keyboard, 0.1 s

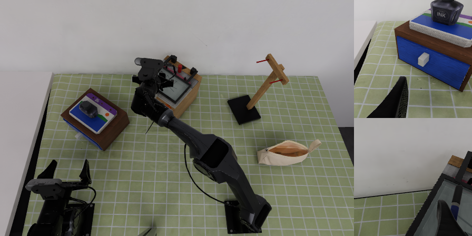R -33 644 503, 10 50 86, 99 -2 -10, 30. L -300 703 165, -1 21 98, 100 -6 2, 100. Camera 851, 7 90 44, 100 -7 0

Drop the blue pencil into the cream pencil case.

R> f1
